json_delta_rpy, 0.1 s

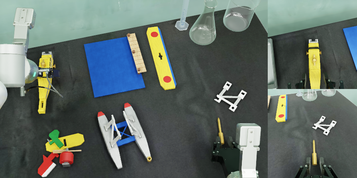R 366 -238 30, 84 -21 -50, -24 -97 1, 23. L 657 193 65, 50 -9 -86, -17 -99 0, 43. Camera 98 64 821, 51 -12 -85, -23 -97 0

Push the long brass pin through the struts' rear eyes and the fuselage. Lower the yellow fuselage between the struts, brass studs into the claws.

{"right": {"position": {"x": 1.2, "y": -0.9, "z": -1.7}}, "left": {"position": {"x": 1.2, "y": -0.6, "z": -2.7}, "grip": 0.59}}
